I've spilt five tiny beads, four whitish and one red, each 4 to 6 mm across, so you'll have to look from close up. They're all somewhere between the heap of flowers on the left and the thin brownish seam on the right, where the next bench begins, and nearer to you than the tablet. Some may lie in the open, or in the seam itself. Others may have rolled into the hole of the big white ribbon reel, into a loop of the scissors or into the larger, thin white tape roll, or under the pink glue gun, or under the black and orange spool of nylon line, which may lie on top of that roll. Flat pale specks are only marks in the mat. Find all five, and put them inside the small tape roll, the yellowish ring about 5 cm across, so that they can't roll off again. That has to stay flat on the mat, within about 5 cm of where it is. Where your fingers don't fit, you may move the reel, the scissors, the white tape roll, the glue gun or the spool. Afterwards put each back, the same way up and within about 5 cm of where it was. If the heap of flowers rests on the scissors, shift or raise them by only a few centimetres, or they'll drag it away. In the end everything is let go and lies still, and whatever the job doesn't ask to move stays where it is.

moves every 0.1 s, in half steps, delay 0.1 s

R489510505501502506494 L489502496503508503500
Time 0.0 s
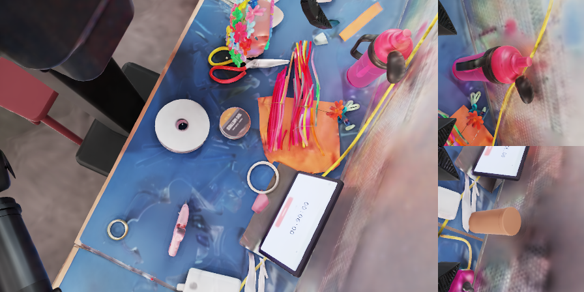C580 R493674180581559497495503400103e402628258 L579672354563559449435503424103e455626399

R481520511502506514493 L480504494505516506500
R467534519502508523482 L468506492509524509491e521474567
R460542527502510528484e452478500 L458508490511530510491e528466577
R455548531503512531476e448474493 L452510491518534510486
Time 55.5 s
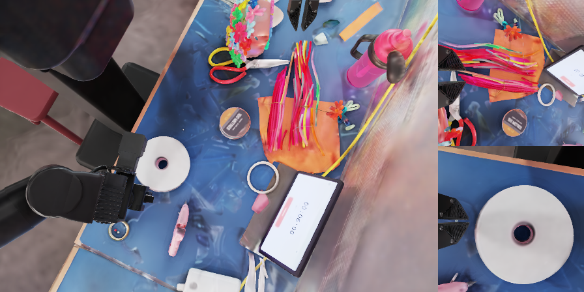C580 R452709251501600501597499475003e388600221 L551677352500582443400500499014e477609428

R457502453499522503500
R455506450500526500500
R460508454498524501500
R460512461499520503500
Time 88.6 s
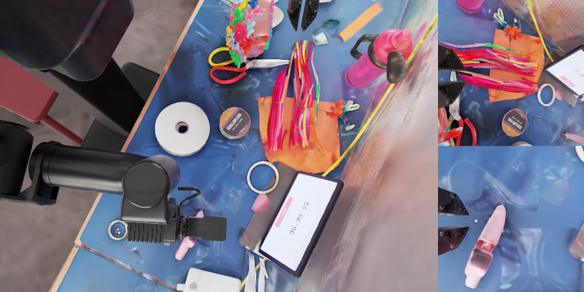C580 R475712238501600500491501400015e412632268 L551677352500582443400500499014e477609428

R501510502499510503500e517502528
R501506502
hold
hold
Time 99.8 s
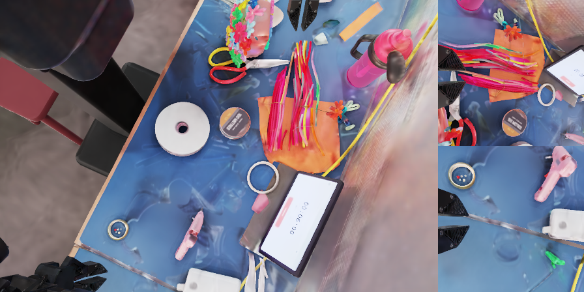C580 R433697207530595495485499401013e365598268 L551677352500582443400500499014e477609428

hold
hold
hold
hold
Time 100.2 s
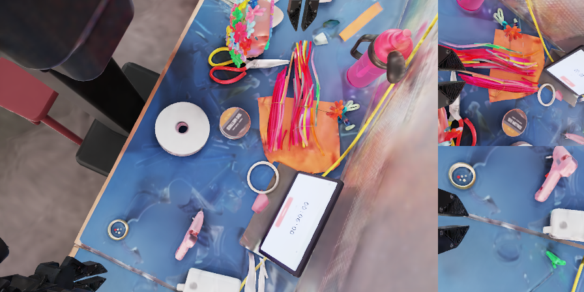C580 R433697207530595495485499401013e365598268 L551677352500582443400500499014e477609428

hold
hold
hold
hold
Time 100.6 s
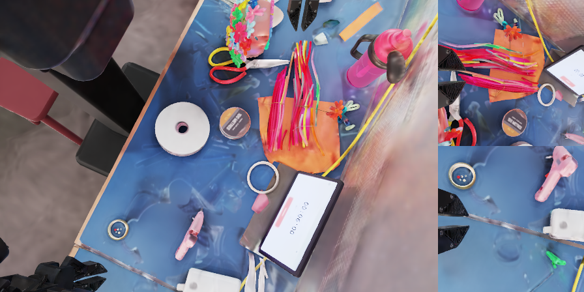C580 R433697207530595495485499401013e365598268 L551677352500582443400500499014e477609428

hold
hold
hold
hold
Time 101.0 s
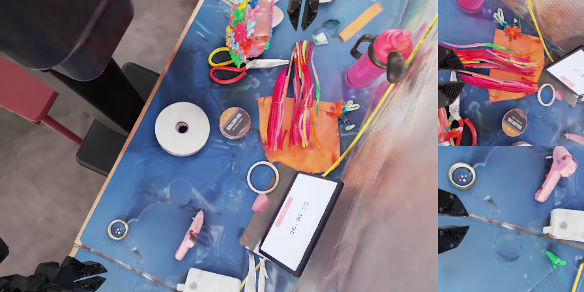C580 R433697207530595495485499401013e365598268 L551677352500582443400500499014e477609428

done
